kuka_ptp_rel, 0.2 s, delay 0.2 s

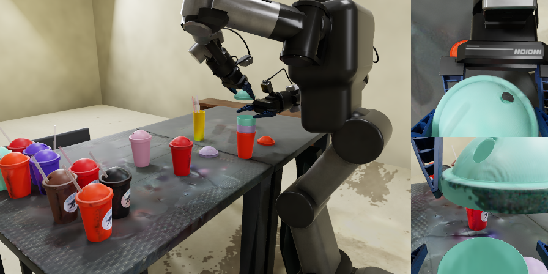R joints -2 -52 37 -117 47 -24 -14, 281 4 186, 33 93 -14, 94 -33 0, 100. L joints -97 67 -94 -110 -36 -41 -16, 298 -2 257, -19 -69 -69, -96 28 -1, 85. Camera -309 1040 459, 58 -75 -30, -79 -62 1

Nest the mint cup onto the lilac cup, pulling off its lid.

R: GRIP(100.7)
L: PTP_REL {A1 4.83, A2 -2.49, A3 0.39, A4 4.24, A5 9.65, A6 9.58, A7 6.16}
L: GRIP(43.8)
